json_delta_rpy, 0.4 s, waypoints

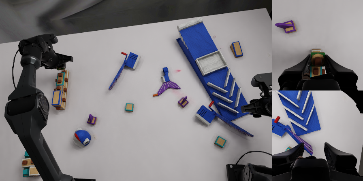R 203 -356 140, 16 -3 -99, -1 -100 3, 48. L 514 371 73, 24 -1 -97, -4 -100 0, 31. Camera -4 -1 843, 42 6 -91, -8 -99 -10

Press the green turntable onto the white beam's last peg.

{"right": {"position": {"x": -0.1, "y": 0.0, "z": 0.0}, "rotation": {"roll": 0.0, "pitch": 0.0, "yaw": 0.1}}, "left": {"position": {"x": -2.9, "y": 4.0, "z": -12.6}, "rotation": {"roll": 0.1, "pitch": -0.4, "yaw": 0.0}, "grip": 0.00}}
